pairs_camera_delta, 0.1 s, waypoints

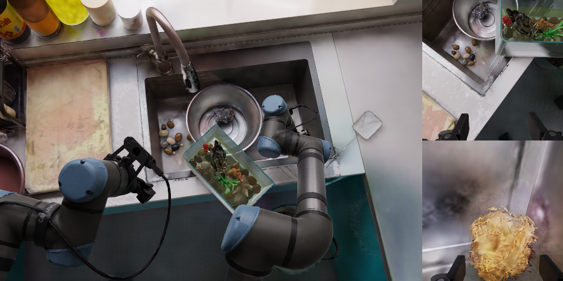R 324 35 1401, 41 46 78, 90 -33 -28, 81. L -182 95 928, 16 9 98, 72 67 -17, 68. Camera 1216, 0 -25 -97

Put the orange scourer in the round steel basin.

R: position x=+1 y=+3 z=+8 rotation rx=-0.3 ry=+0.2 rz=+0.1 grip=-1 | L: position x=+0 y=+0 z=+0 rotation rx=+0.3 ry=+0.0 rz=+0.0 grip=-1
